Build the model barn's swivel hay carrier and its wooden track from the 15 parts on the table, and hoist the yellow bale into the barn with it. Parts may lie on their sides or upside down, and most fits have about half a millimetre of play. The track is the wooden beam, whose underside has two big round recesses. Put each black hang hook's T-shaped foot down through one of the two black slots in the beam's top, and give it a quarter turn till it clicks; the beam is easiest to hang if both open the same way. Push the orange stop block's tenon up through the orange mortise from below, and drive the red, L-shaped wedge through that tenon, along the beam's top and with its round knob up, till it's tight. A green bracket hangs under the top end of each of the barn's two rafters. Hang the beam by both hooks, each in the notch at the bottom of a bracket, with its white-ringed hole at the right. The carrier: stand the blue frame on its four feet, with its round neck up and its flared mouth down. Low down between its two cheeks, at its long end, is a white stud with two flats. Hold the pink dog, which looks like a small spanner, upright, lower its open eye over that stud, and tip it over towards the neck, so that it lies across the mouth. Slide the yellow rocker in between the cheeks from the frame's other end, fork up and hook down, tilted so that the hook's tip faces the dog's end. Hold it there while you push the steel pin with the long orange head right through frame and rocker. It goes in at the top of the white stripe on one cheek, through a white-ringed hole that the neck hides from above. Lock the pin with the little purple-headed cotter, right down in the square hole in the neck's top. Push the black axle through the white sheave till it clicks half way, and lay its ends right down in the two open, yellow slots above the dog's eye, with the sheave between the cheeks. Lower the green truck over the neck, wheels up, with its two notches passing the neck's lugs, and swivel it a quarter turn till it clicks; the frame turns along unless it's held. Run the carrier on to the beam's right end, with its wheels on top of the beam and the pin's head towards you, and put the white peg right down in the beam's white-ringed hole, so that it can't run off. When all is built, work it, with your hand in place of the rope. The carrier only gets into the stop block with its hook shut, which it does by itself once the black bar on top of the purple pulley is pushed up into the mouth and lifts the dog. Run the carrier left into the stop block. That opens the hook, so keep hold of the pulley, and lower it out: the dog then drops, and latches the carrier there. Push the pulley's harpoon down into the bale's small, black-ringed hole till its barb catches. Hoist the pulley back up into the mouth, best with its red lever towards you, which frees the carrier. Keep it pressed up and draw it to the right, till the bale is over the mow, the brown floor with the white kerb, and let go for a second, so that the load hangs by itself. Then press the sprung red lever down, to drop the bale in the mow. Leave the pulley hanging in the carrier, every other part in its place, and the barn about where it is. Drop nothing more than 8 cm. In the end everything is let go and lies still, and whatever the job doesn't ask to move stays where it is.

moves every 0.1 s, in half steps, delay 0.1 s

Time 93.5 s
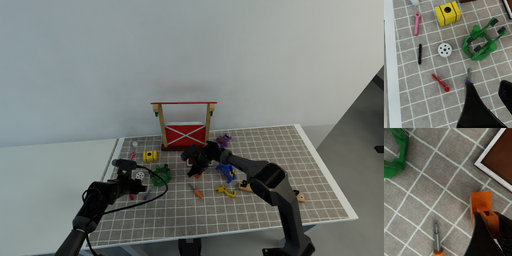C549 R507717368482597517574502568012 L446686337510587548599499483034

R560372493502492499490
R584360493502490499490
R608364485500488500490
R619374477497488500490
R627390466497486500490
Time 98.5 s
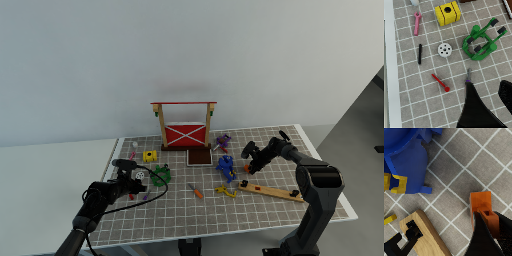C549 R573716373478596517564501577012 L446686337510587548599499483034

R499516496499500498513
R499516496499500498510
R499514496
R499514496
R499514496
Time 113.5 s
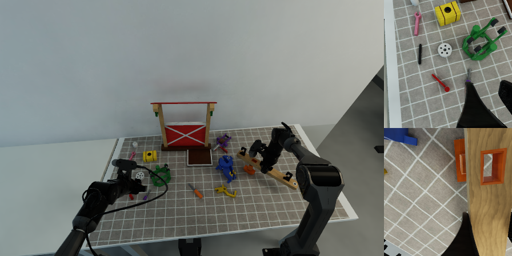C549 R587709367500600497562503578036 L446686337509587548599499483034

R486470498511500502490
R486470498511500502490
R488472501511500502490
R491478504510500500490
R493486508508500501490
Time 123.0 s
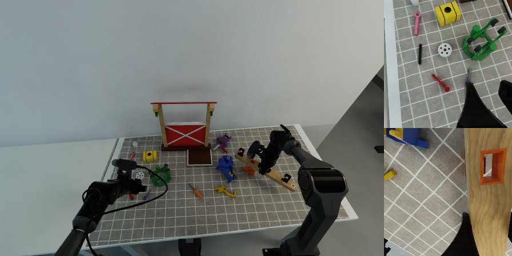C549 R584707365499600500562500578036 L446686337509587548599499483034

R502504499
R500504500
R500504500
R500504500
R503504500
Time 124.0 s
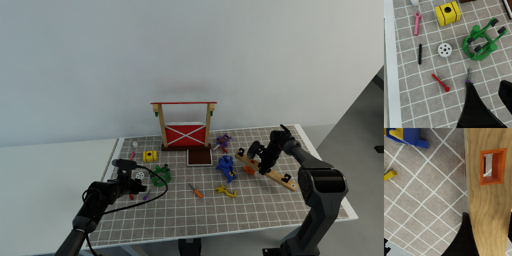C549 R584707365499600500562500578036 L446686337509587548599499483034

R500504500
R500504500
R503504500
R502504499
hold
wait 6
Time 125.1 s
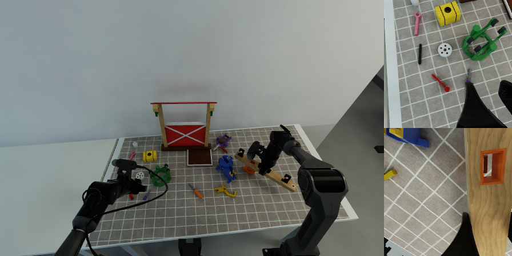C549 R584708365499600500562501578036 L446686337509587548599499483034

hold
hold
hold
hold
hold
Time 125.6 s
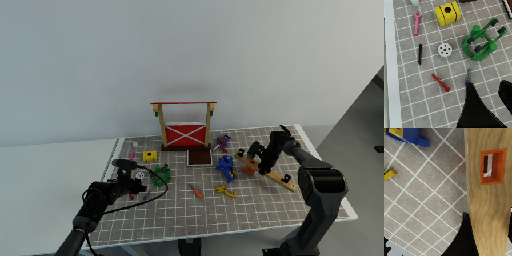C549 R584708365499600500562501578036 L446686337509587548599499483034

hold
hold
hold
hold
hold
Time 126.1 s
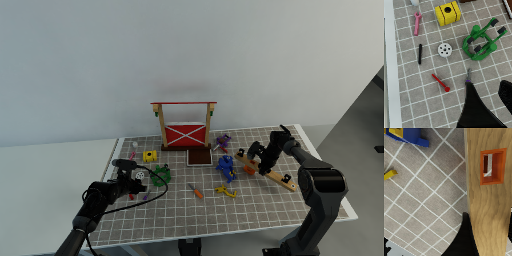C549 R584708365499600500562501578036 L446686337509587548599499483034

hold
hold
hold
hold
hold
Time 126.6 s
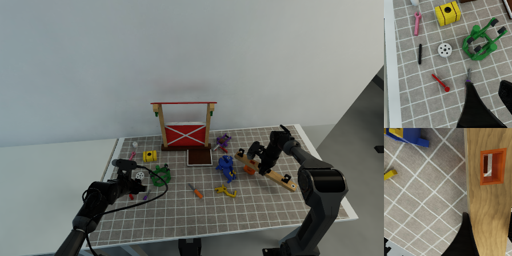C549 R584708365499600500562501578036 L446686337509587548599499483034

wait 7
R501504502
R501506502
R501510502
R500510500
R500510500
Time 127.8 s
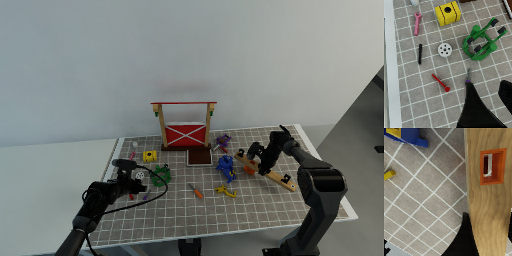C549 R584709365499600500562501578036 L446686337509587548599499483034

R500510500
R501510502
R501510502
R501512502
R501514502
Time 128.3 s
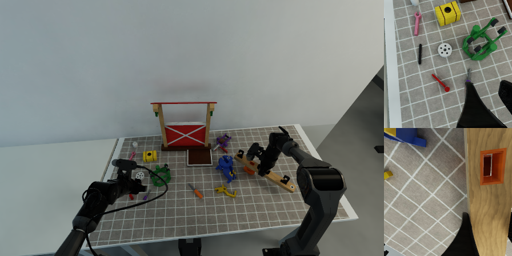C549 R584711365499600500562501578036 L446686337509587548599499483034

R502516499
R502518499
R502514499
R501514502
R503516500
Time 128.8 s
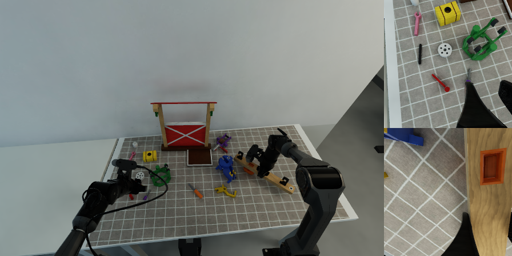C549 R584714365500600500562501578036 L446686337509587548599499483034

R503516500
R502516499
R502516499
R502514499
R503516500
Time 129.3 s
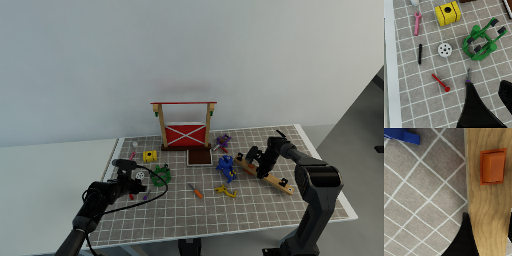C549 R584717365500600500562500578036 L446686337509587548599499483034

R503516500
R503514500
R502510499
R502504499
hold
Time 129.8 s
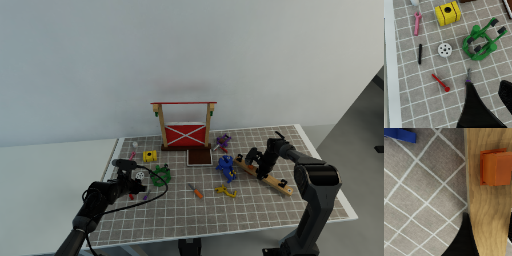C549 R585719365500600500562500578036 L446686337509587548599499483034

hold
hold
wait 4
R502504499502500503490
R503504498505500506490
R503506498507500510490
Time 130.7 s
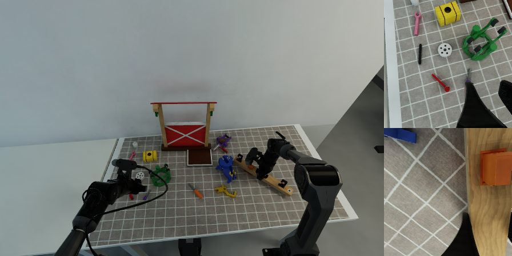C549 R585720365498600501562500578036 L446686337509587548599499483034

R503506498507500510490
R503506498507500510490
R503508498507500510490
R502506499505500506490
R502504499
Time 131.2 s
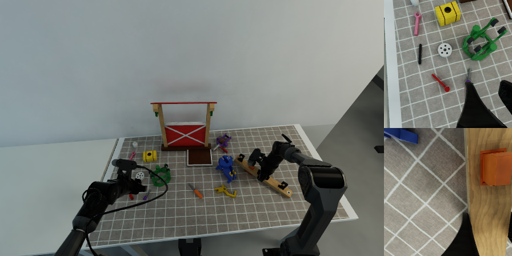C549 R585721365491599506562501578036 L446686337509587548599499483034

hold
hold
R502502499500500500516
R502502499500500500516
R502502499500500500513
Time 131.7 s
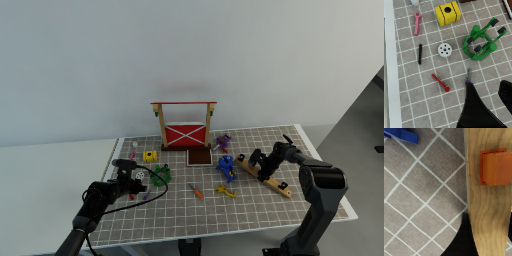C549 R585721365491599507562500578043 L446686337509587548599499483034

hold
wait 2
R500482497
R504464495
R505450496
R504444499
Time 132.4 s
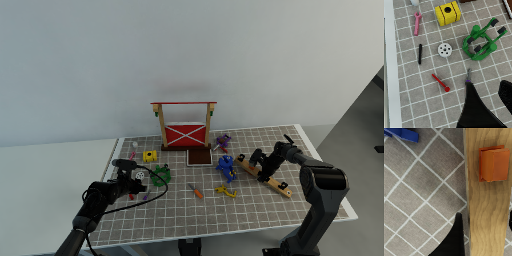C549 R586719364490599507562501578050 L446686337509587548599499483034

R504460502
R504476502
R504488502
R504490502
R505490504
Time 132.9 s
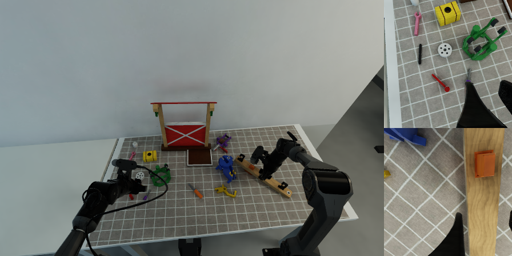C549 R586714364490599507562501578050 L446686337509587548599499483034

R505490504
R505490504
R502490503
R502490503
R502492503
R502494503
R502494503
R502494503
R501496502
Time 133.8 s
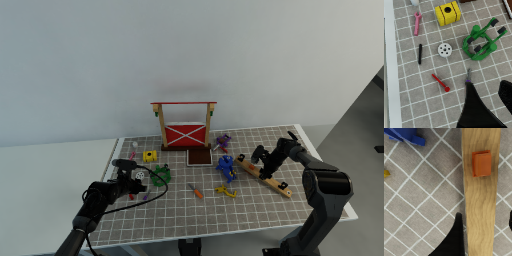C549 R586713364490599507562501578050 L446686337509587548599499483034

hold
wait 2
L471516504500492510500
L440534507497484520500
L396540514504474529500
L369540517510466537500
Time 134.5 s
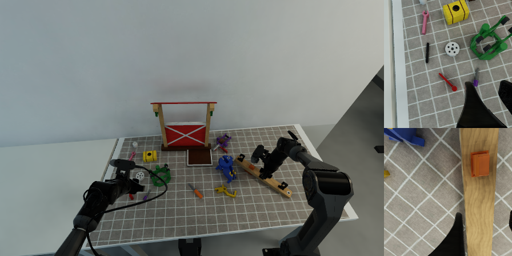C549 R586713364490599507562500578050 L441689338502588548599505487034

L359524522523468538500
L363512524530472537500
L389502522534484532500
L416498517535492527500
L453508510531506515500
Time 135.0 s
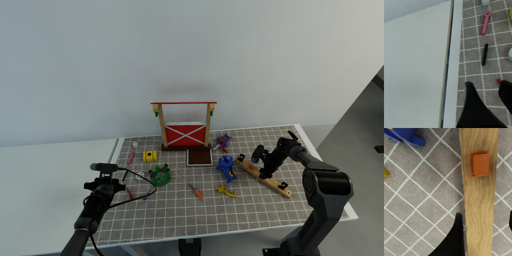C549 R586713364490599507562500578050 L414692342470575559595530510034

L481518504526514505500
L519538489517524493500
L548554477511528482500
L573566461501532472495
L562548466498524474495
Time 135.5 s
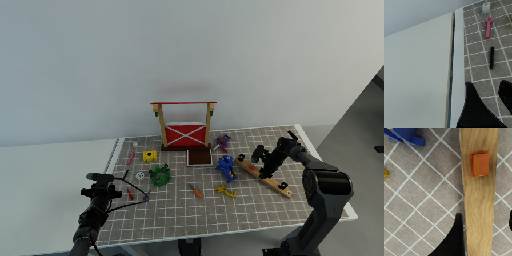C549 R586713364490599507562500578050 L412699341477566571596529505033

L578560455492526469500
L584566445487524465500
L589568442484522462500
L577552456486516468500
L563540468491512474500
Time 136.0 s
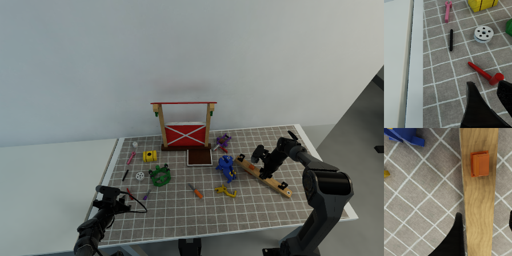C549 R586713364490599507562500578050 L427711332504573569599508487030

L537526480494506485500
L520514487497502490500
L510508493
L507508492
L507510492
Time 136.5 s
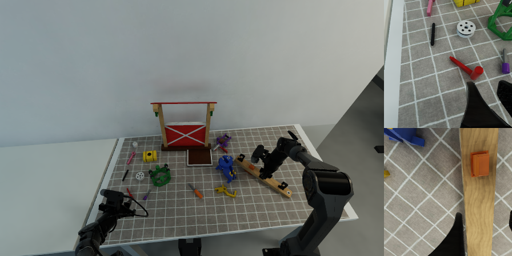C549 R586713364490599507562500578050 L432713330512573567599500483030

L507510492
L507510492
L505508494
L505508494
L505508494
L505508494
L505508494
L505508494
L508508494
L506508495
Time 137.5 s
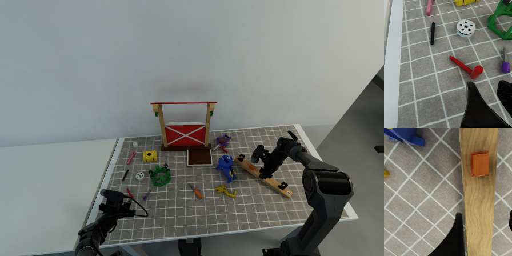C549 R586713364490599507562500578050 L432713330512573567599500483030

L505508494
L505508494
L505508494
L505508494
L505508494
L505508494
L505508494
L505508494
L505508494
L505508494
L506512498
L508518504497500500500
L508526511
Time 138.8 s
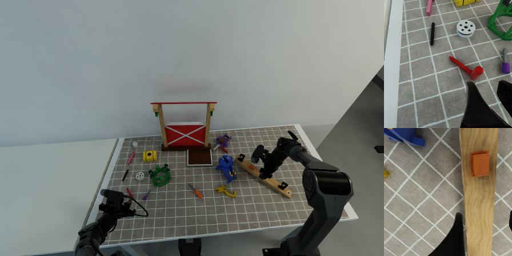C549 R586713364490599507562500578050 L433713330513573567598499482030

L505532514
L503532515
L503528515499496498500
L503522508
L502518506
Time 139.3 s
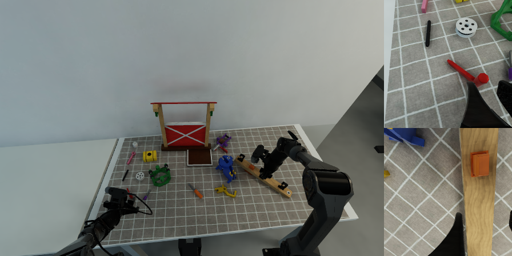C549 R586713364490599507562500578050 L434718335513574566598499483030

L506514508
L507514510500500500500
L507512510
L505510514
L506508511
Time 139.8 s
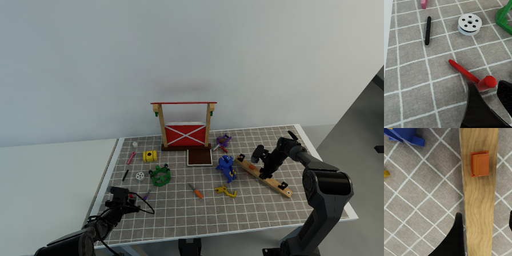C549 R586713364490599507562500578050 L434721336512574566599499483030

L503504508
L502500506
L504498505503500498471
L502498503503500498471
L502496503503498498485
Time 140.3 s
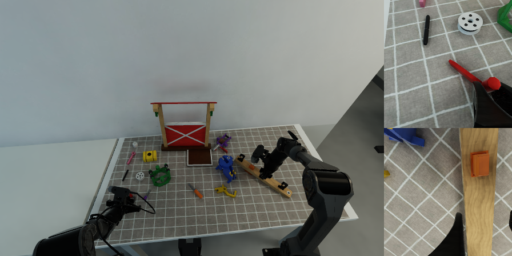C549 R586713364490599507562500578050 L435722337512574566599499483014

L501498502502498499489
L501500502502498499489
L502500499500500500489
hold
L504500499
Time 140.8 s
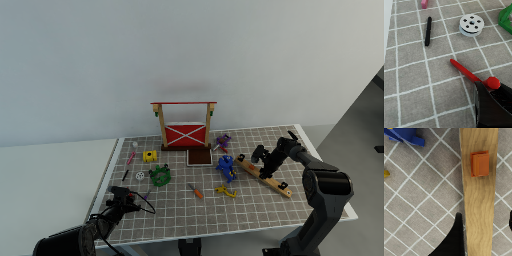C549 R586713364490599507562500578050 L434722338512574566599499484012

hold
hold
hold
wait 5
R505494504514506492500 L499488498
R510486510530510483500 L499478496
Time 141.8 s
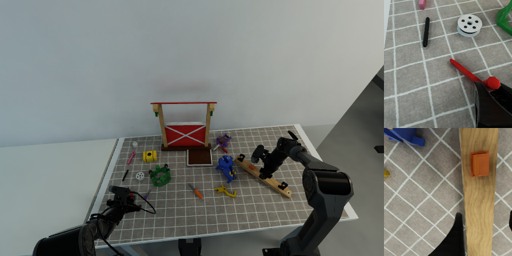C549 R586713364491599507562500578050 L435722337512574566599499484012

R519474533548516477500 L498466497
R523466555562520476500 L497458500
R514452577573518484493 L469444518502478499490
R500440587578512492493 L441434531505458496490
R472426590579502506492 L422432540507438490490
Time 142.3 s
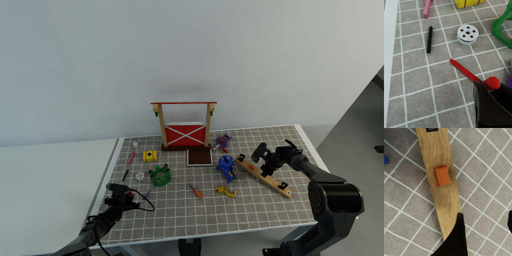C549 R590706373507591542568465564046 L433715338510574567599498488012

R445416588577492517495 L421436541510428483490
R413410574573482531494 L434452531504428475490
R390408559567472540500 L448466524499428468490
R368416533554462547495 L477484512492434459490
R350424512542452554500 L496498505486440453490
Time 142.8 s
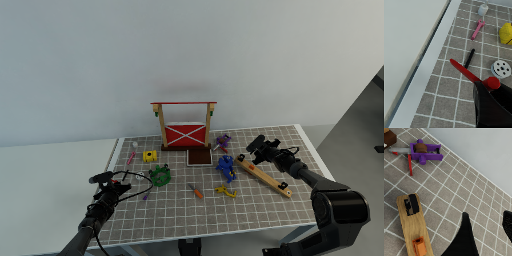C549 R578689389493559580572447546036 L420704346488572568593485533012

R335438482526442555495 L530514497478450447490
R335446462514440557500 L554520495474456442490
R342460440500436554495 L584520495474466437490
R347474424491434552500 L602516497471472434490
R361488409480432547495 L626506499472480431490
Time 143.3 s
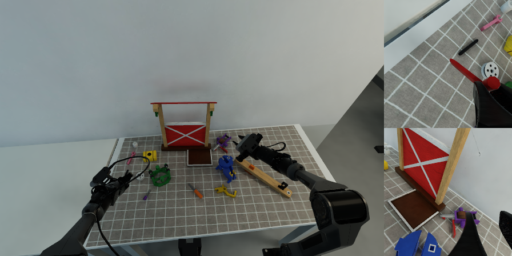C549 R547676386446534577568464564028 L428705347497584554565461565012

R371494399472432543500 L640496501472486429490
R388498392465434536500 L652480504474492427490
R398502389459434532500 L659468507477498428490
R416508396459440525500 L660452511481502427490
R429512403460446520500 L657440514482506429490
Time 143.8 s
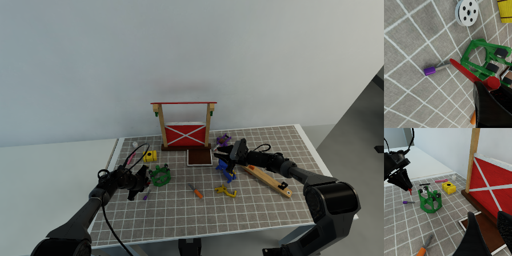C549 R523675367412527539539495592024 L456702348535585540536449578012

R441514424465458513500 L652424517486508431490
R446514440470466510500 L647414518489510431490
R463510463480480507500 L636402519492510432490
R480506480488488504500 L628396522495510432490
R490502490495494504500 L610394521496510438490
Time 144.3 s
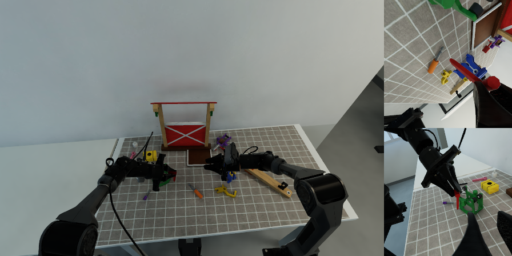C549 R513677355404526513517515597024 L485687352572562532512443581012

R495502494497496502500 L595398522497510442490
R495502494497496502500 L573412521500508453490
R495502494497496502500 L559424519500506460490
R495502494495496504500 L536450511501504474490
R495502494495496504500 L518472504501504484490
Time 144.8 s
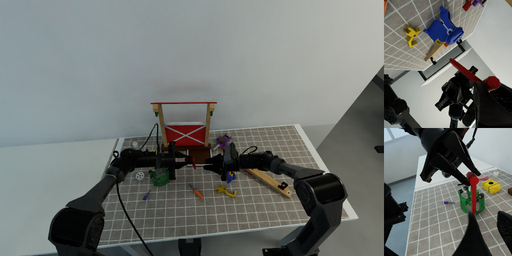C549 R513677354404526512517515597024 L502670357589535529496443582012

R495502494497496502500 L507488500500504493490
R495502494 L504492499
R495502494 L504494499
R495502494495496504500 L503494500
R495502494495496504500 L502494499
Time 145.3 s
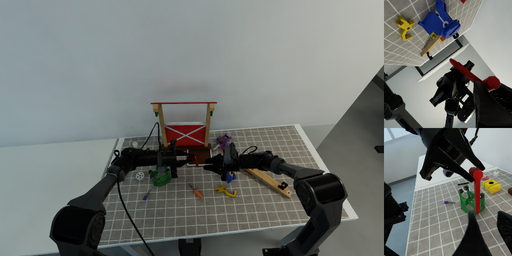C549 R513677354404526512516515598024 L503668358590532529494443582012

R496500495 L502494499
R496500495 L503494498
R496500495 L502494499
R496502495 L503494500
R496502495 L503494498
R496502495 L502494499
R496502495 L502494499
R496502495 L503496498
R498500497 L502494499
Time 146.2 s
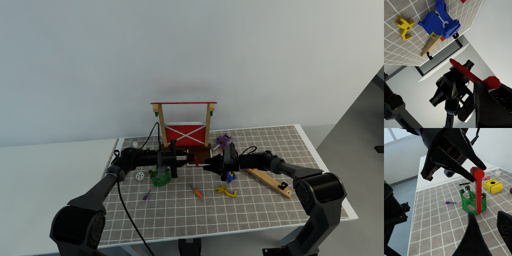C549 R512678354404526511515517597024 L503668358590532529494443582012

L502496499
L502494499
L502494499
L503494498
L502496499
L502496499
L502496499
L502496499
L502494499
L503494500
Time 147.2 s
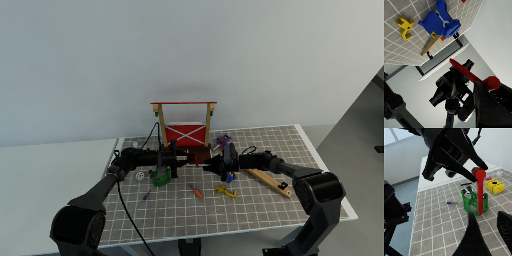C549 R512678354404525510514517597024 L503668357591532528495443582012

L503496500
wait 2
R482504503501502502500
R470506507
R463508510
R471508514504506499500
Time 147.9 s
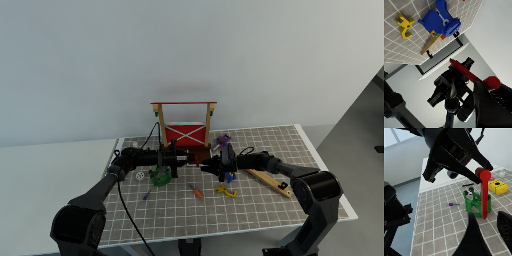C549 R509678353403524509513518597024 L503668358591531528494443582012

R478508514504506499500
R481506511503506498500
R481506511
R483506510
R486506511
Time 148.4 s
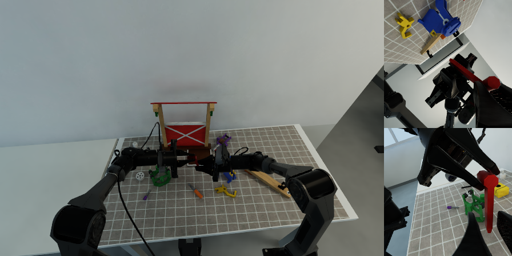C549 R504679354403524510514518597024 L503667357591531527495443582012

R486506511
R487506509
R492506509
R496504508
R500502507503502500476
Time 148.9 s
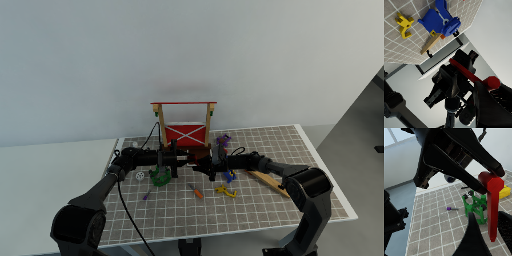C549 R501680355404524510515518597024 L503667358591531527495443582012

R500502507503502500476
R500502507504502499490
hold
hold
hold
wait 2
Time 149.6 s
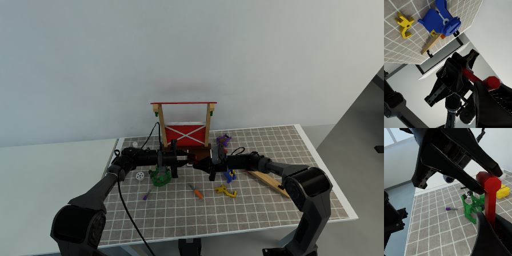C549 R501680355404524511515518597005 L504667357591531527495443582012

hold
hold
L498500501500498500514
L498500501500498500511
L485496496500498500508
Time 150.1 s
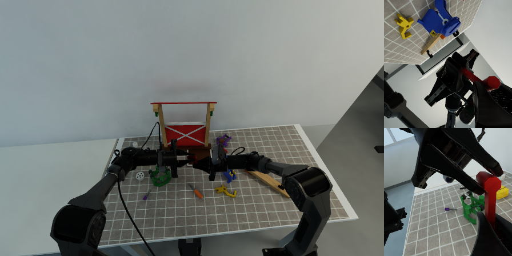C549 R501680355404524511515516597005 L503667358591531527495443582018

L472494493
L466492488
L468494484500500503500
L474498482
L479498481
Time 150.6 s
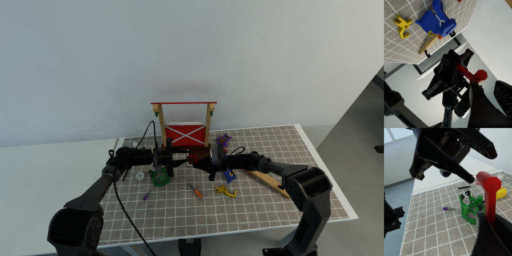C549 R501680356404524512516515598005 L499665358591530529493443582022

L481500481
L481500481
L481500481
L484502482
L491504484
